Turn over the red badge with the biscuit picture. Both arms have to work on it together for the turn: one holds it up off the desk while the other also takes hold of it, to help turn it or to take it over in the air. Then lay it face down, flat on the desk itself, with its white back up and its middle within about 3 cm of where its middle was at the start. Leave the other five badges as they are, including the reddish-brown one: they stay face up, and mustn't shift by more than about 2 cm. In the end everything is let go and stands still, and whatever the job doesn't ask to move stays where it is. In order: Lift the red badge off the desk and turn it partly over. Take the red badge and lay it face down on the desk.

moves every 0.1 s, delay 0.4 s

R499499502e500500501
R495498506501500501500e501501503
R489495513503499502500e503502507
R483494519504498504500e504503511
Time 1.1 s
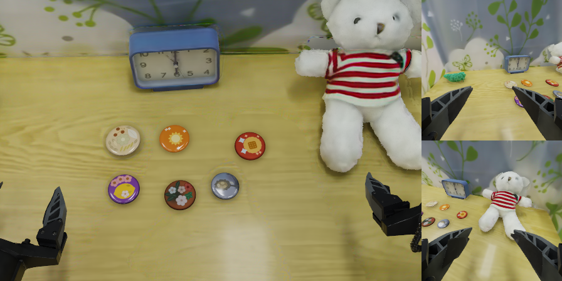C564 R563664320477556580596498529079e557654199 L437670317512528595599500487079e424641176

R478492524505498505500e505504515
R473490528506499506500e506504518
R469490530505498506500e508504520
R465491530504498507500e509504524
R462491530504498507500e509504526
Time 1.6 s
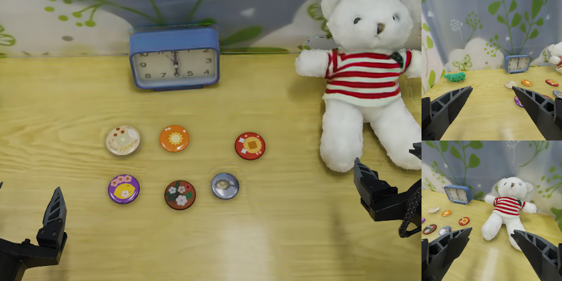C564 R557662326473551582595501530079e558655202 L437670317512528595599500487079e424641176

R459494528502498506500e509503527
R458497526500498506500e510501529
R458501523498498505500e510500530
R459506519497499504500e510499530
R460511515495499502500e510497529
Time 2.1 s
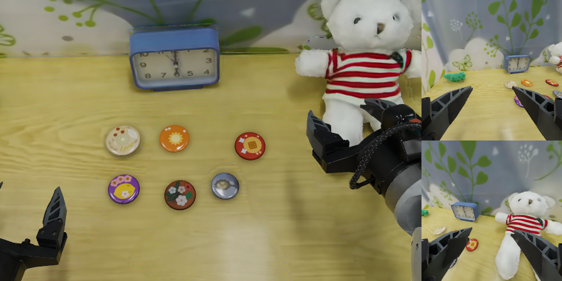C564 R541657341467540585594511532079e562657213 L437670317512528595599500487079e424641176

R464518511493499500500e511495530
R469522507492499497500e511494529
R474526503491500495500e510493528
R479529500490501494500e509492526
R486532497490501492500e509491524
